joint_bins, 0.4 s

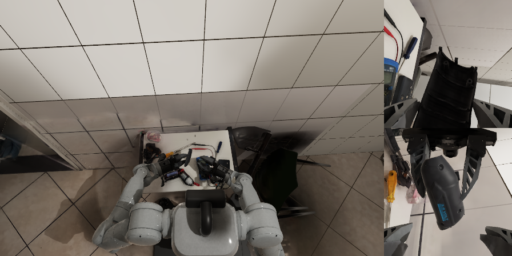R joints -109 -73 80 -105 -71 -45 -1, 364 -3 170, 52 85 -4, 17 -5 98, 70. L joints 101 -47 -74 -102 -120 41 -1, 375 76 165, 46 -87 -19, 15 -14 98, 50. Camera -97 35 1384, 48 1 -88, 1 -100 -1

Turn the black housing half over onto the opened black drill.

134 140 114 129 134 142 125 227 129 131 132 127 124 126 122 22
